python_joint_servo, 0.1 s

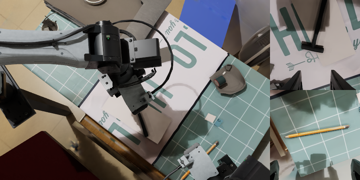R joints 14 99 83 -66 -5 -77, 334 -213 132, 12 12 -99, 99 2 12, 88. L joints -30 107 89 -65 11 60, 308 88 116, 1 -23 -97, -100 3 -1, 35. Camera 253 -23 822, 9 13 -99, 81 -59 0
right.servo_j([0.238, 1.724, 1.447, -1.150, -0.093, -1.350])
right.gripper.move(0.088)
left.servo_j([-0.532, 1.866, 1.547, -1.127, 0.200, 1.049])
left.gripper.move(0.035)

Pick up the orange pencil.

right.servo_j([0.247, 1.793, 1.491, -1.166, -0.087, -1.534])
right.gripper.move(0.087)
left.servo_j([-0.562, 1.953, 1.568, -1.090, 0.241, 1.190])
